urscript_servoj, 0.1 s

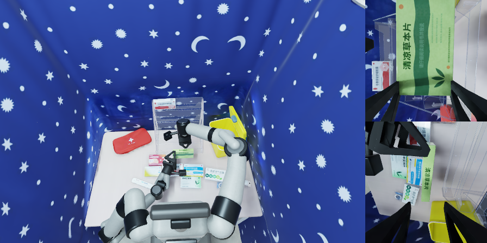R joints -93 21 -89 -86 27 47 -69, 429 -45 248, -15 -7 -99, 99 7 -15, 49. L joints 18 45 -41 -131 -76 24 3, 403 19 146, 91 -41 -11, -13 -3 -99, 68. Camera -122 0 1321, 55 -3 -84, -5 -100 0
servoj([-1.6190, 0.3615, -1.5534, -1.4977, 0.4702, 0.8148, -1.2029]) # right
rq_move(117) # right
servoj([0.3077, 0.7839, -0.7206, -2.2940, -1.3286, 0.4154, 0.0452]) # left
rq_move(63) # left

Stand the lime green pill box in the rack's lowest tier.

servoj([-1.5398, 0.3749, -1.5218, -1.5367, 0.5429, 0.8912, -1.0648]) # right
rq_move(77) # left
